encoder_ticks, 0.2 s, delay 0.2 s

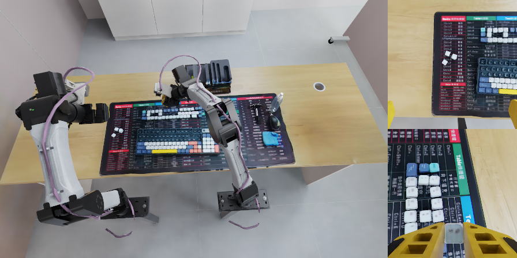R joints 25 135 110 -31 -34 -52, 479 75 85, 18 70 -69, 98 -11 15, 16. L joints 13 76 99 -83 5 11, 272 298 321, 49 3 -87, 2 -100 -2, 94. Camera -123 -48 936, 45 -1 -89, -6 -100 -1
2331,3582,3296,1696,1658,1462,16,2201,2914,3170,1100,2106,2177,94

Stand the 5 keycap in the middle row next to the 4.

2340,3633,3321,1638,1601,1412,12,2201,2914,3170,1100,2106,2177,94
